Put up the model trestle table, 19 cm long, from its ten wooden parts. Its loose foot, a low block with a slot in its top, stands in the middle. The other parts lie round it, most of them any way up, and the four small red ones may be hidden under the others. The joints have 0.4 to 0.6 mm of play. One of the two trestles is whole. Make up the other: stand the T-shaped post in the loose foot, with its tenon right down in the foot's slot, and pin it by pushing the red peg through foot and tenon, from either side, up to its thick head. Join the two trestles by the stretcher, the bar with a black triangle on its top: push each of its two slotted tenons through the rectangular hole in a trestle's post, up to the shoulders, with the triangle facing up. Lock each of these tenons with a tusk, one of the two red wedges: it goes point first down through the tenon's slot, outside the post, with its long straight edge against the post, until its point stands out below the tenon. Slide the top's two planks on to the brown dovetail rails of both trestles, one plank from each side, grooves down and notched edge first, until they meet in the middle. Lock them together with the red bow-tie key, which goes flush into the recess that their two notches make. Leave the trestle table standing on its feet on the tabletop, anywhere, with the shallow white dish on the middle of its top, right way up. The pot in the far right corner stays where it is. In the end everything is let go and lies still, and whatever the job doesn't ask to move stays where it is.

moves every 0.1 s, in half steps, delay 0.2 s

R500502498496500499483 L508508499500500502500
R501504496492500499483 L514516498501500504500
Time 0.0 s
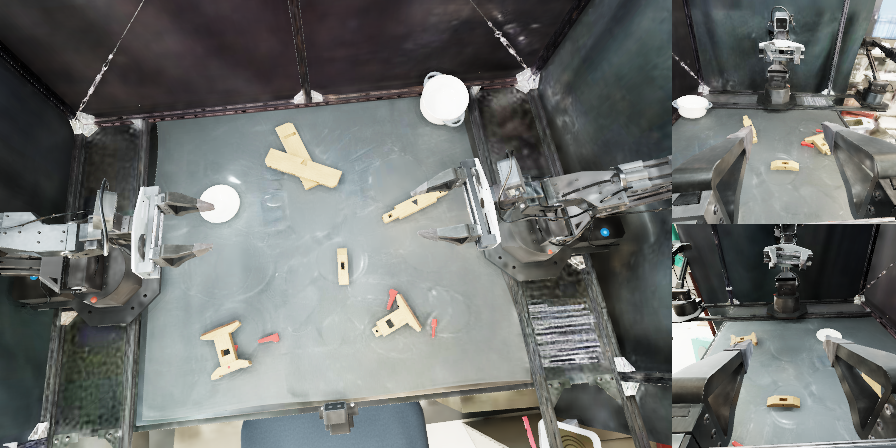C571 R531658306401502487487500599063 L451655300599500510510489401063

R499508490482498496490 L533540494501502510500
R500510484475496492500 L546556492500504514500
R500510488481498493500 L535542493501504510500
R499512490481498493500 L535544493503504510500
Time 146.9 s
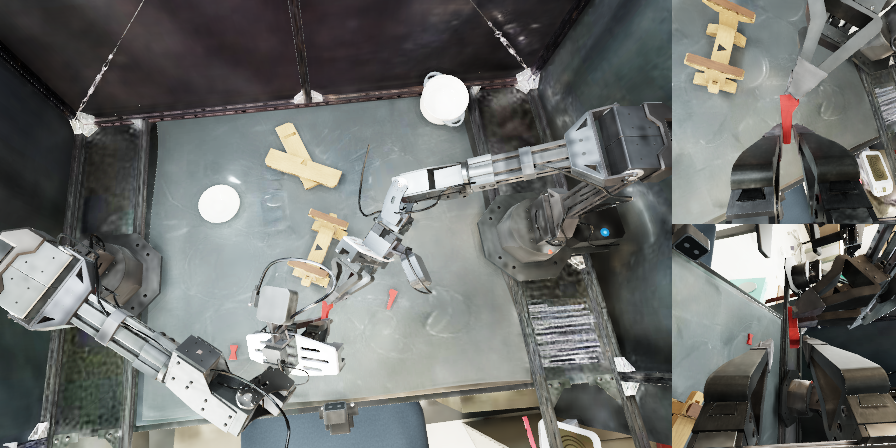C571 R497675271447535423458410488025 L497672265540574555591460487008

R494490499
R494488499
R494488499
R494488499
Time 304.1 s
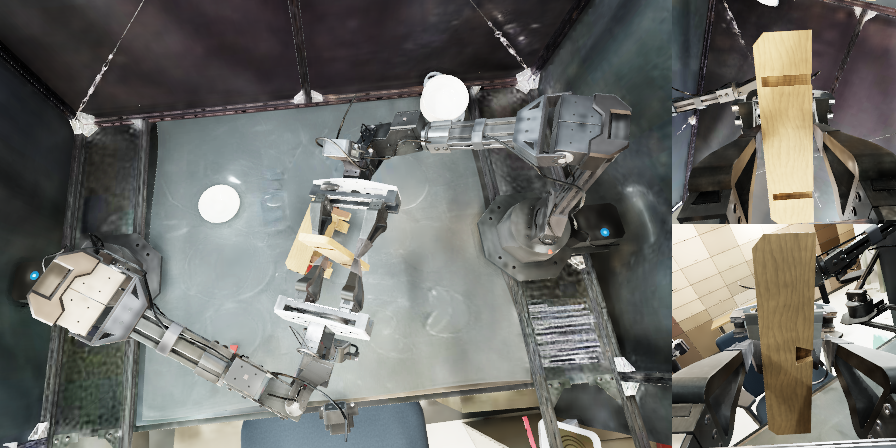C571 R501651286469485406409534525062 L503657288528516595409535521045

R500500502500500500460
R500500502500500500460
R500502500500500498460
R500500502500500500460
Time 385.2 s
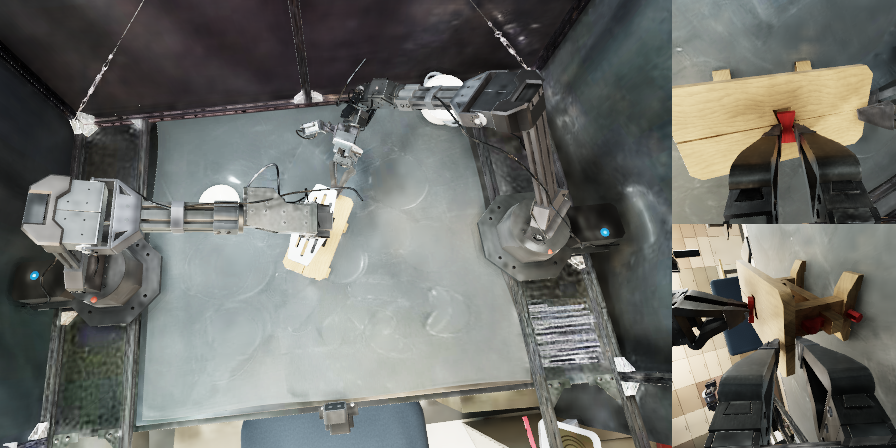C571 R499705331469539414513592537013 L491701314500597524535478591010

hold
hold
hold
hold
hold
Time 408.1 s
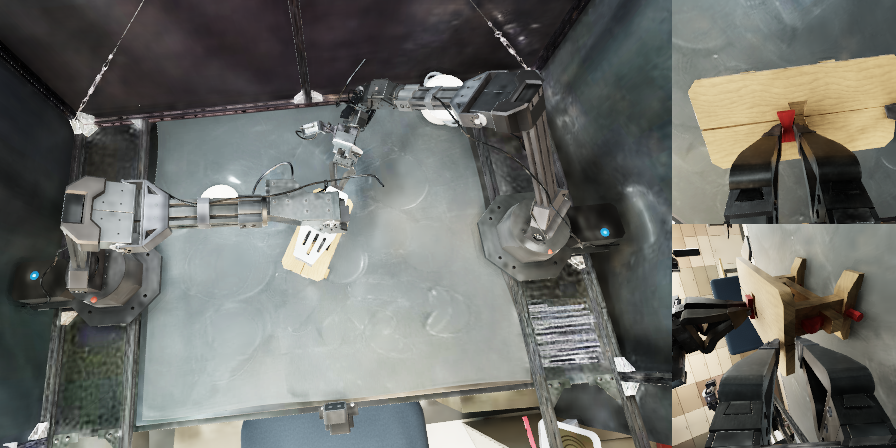C571 R499705331469539413513592537013 L491702310485598509542498591009

L498508526
L498508526
L497508524
L497506520
L496508516
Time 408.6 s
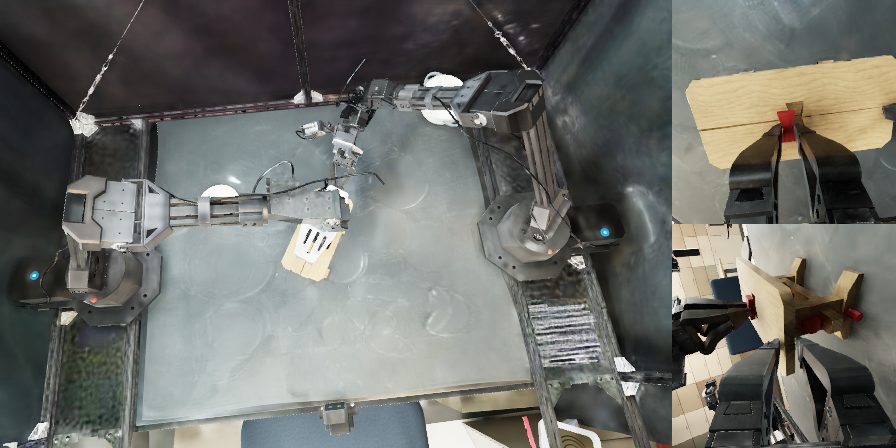C571 R499705331469539413513592537013 L491702311485598509542498591009

L496506512
L496508512
L496508514
L496506512
L499502506
L500498500500500500492
L500496500
L502492502
L501490504505500495492
L501488504510500487492
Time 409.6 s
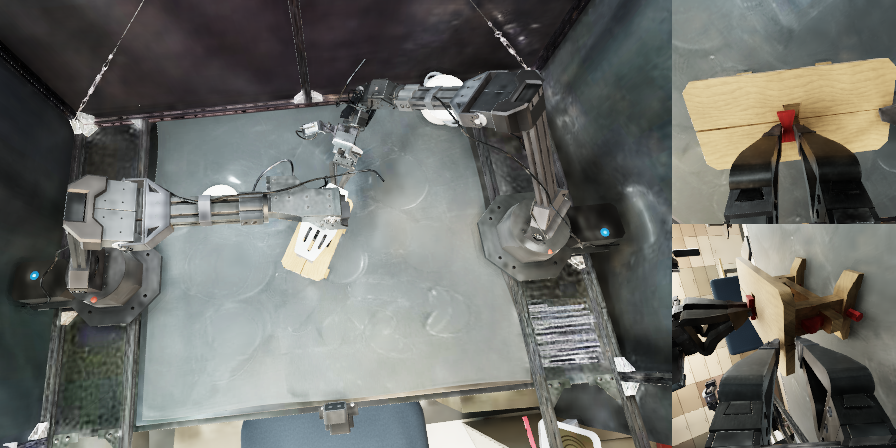C571 R499705331469539413513592537013 L491702312485598509541498591009

L501486504517498478492
L502482502524498473492
L502482498521502477492
L501480492515504480492
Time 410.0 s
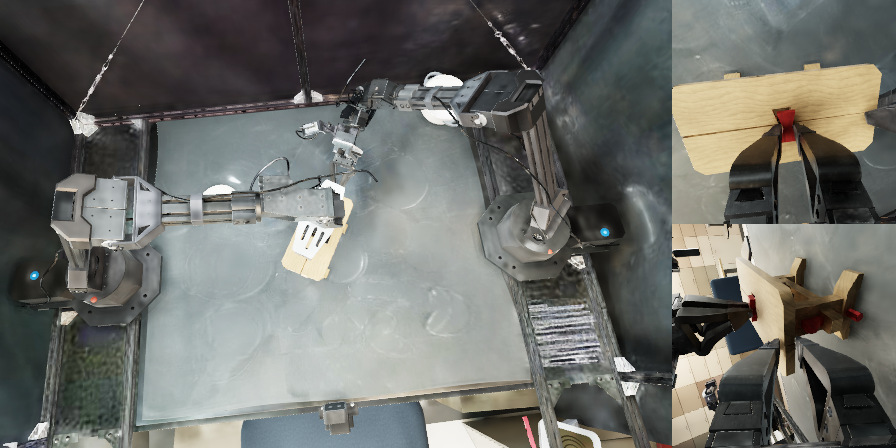C571 R499705331469539413513592537013 L491701315492598515539489592009

L499484490508502489492
L499486490505502493492
L498488488
L500486486
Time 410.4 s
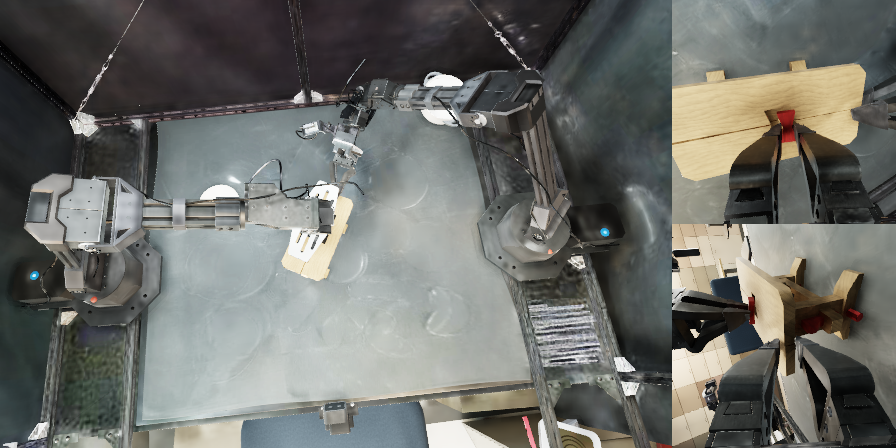C571 R499705331469539413513592537013 L491701316500597523537478590009

L500486484
L500486486
L500488488
L501494494
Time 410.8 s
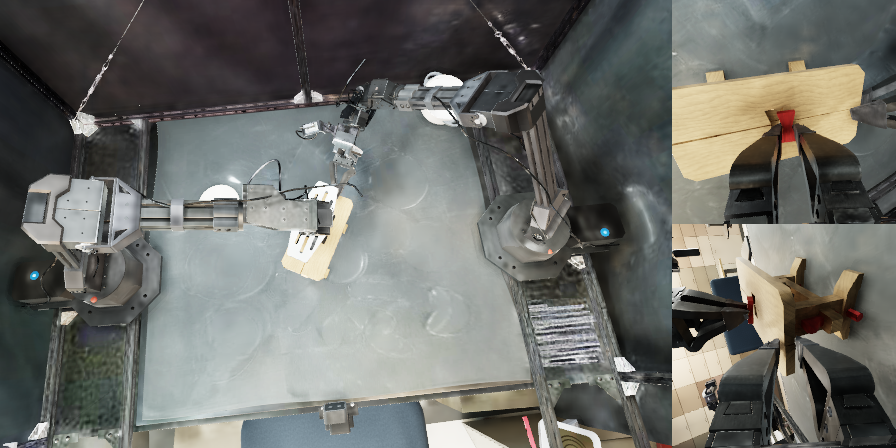C571 R499705331469539413513592537013 L491700315501597524537477590009

hold
hold
hold
hold
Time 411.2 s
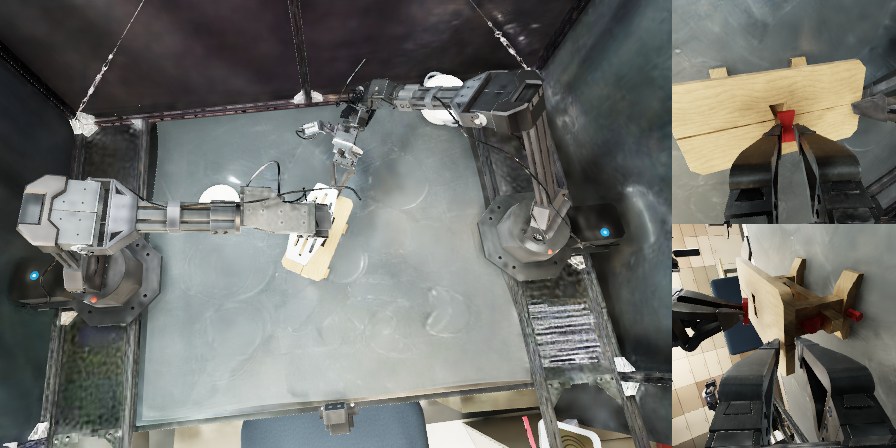C571 R499705331469539413513592537013 L491699314502597524538477590009

L500500498
L501504496
L501504494
L499506496
L499506496
L498504498
hold
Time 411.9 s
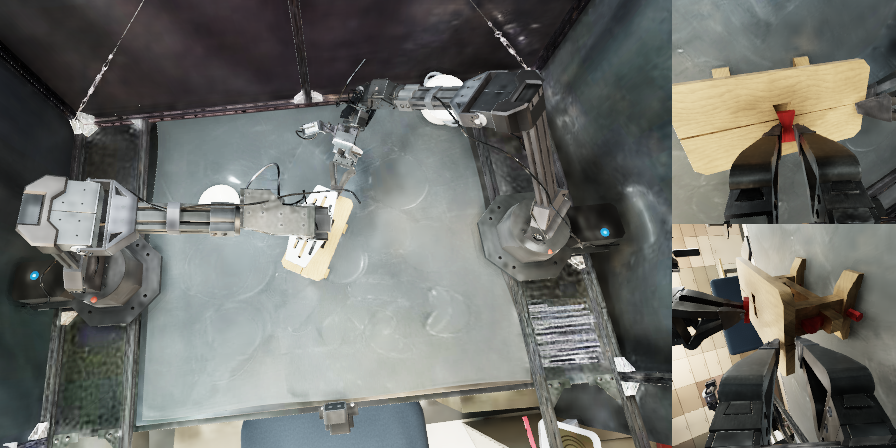C571 R499705331469539413513592537013 L491700313502597524538477590009

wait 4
L500502502
L500504502
L499506506
L501508508500500502492
L501508508
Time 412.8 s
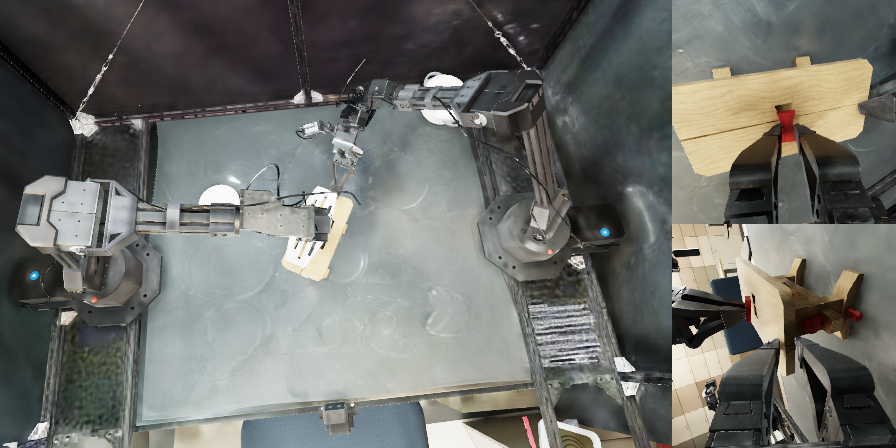C571 R499705331469539413513592537013 L491700313502597524538477589009

L501508506
L501508506
L501508506
L501508504
L501508506
L501508504
L501504506
L501504506
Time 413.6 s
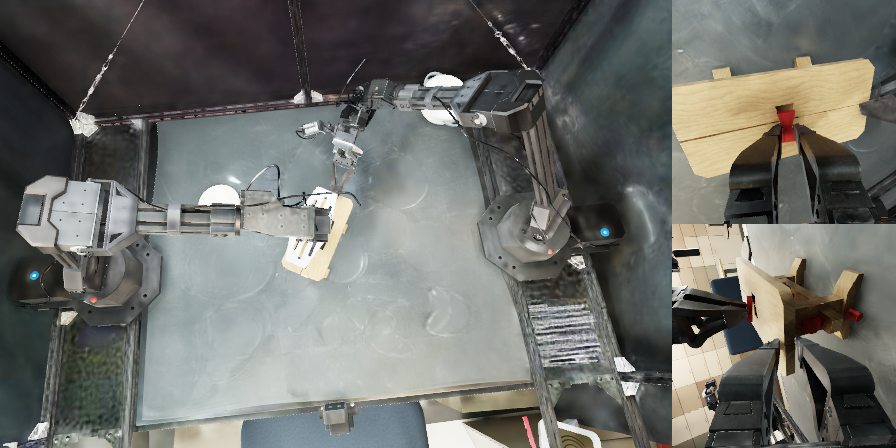C571 R499705331469539413513592537013 L491701313502597524538477589009

L501504506
hold
hold
hold
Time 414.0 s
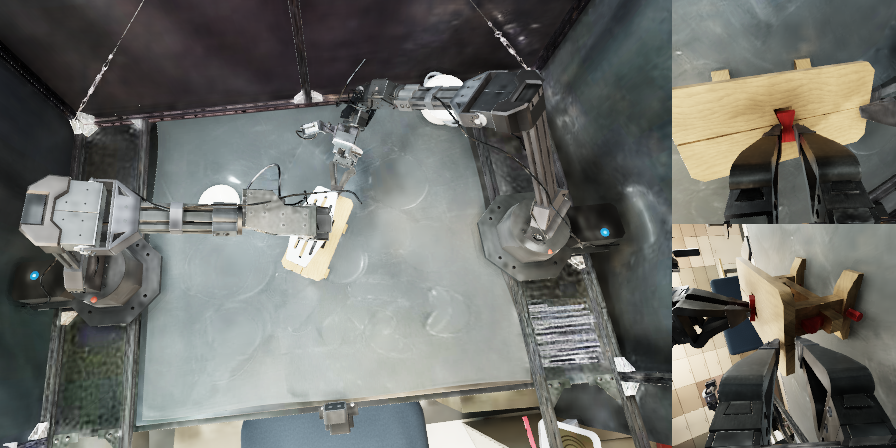C571 R499705331469539413513592537013 L491701314501597524538477590009

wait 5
L498500498
L497502494
L495500493502502502492
L491500491
L489502490
L489502490
L491500491
L491500491
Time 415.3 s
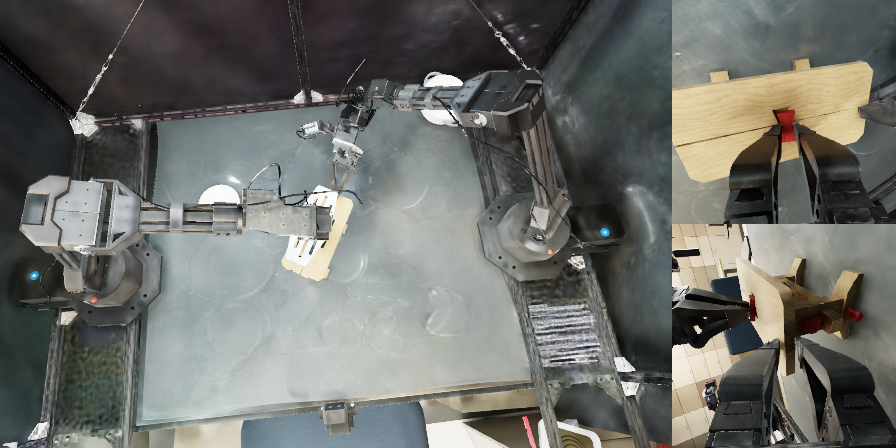C571 R499705331469539413513592537013 L491701314501597525538477589009

L491500491
L491500491
L491500491
L495502491
L497500494
L499498494
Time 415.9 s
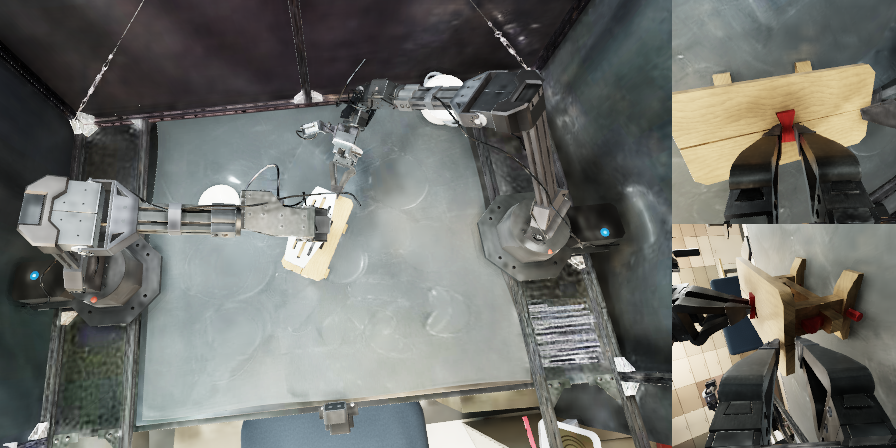C571 R499705331469539413513592537013 L490702314501597525539477589009

L499498496
L499500496
L499498496
L499498496
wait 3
L500500498497500504492
L502500500493500507492
L502502500488500512492
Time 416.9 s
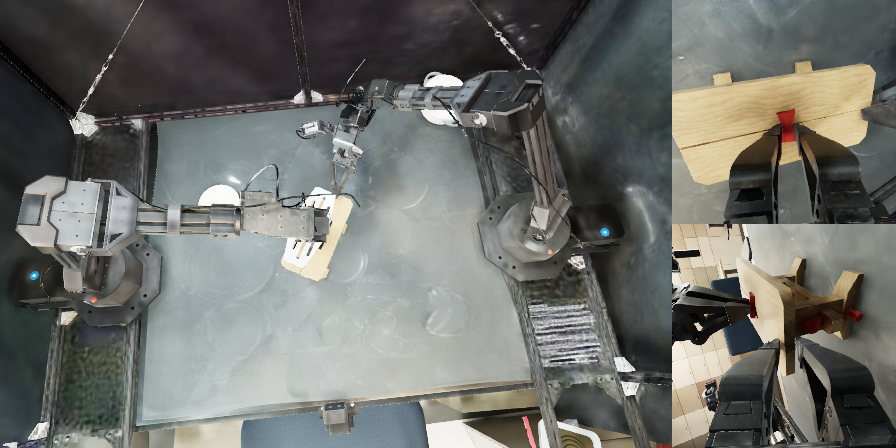C571 R499705331468539413513592537013 L490702313500597525539477589009

L506508503484500516492
L510510514483498518492
L509510521483496518492
L509508525488496514492
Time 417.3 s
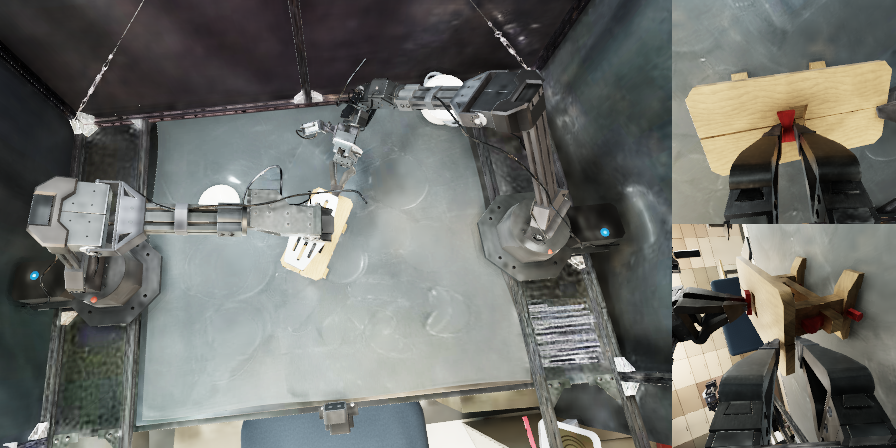C571 R499705331468539414513592537013 L489701310493598518542487590009

L507510525490496511492
L509508523495496505492
L507506521
L507508523
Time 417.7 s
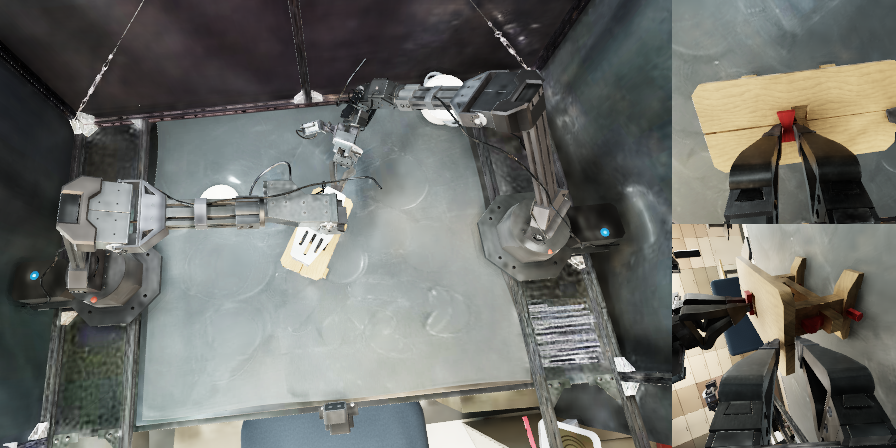C571 R499705331468539414513592537013 L489702310483598510543498590009

L507508523
L509508523
L505508521
L502506516
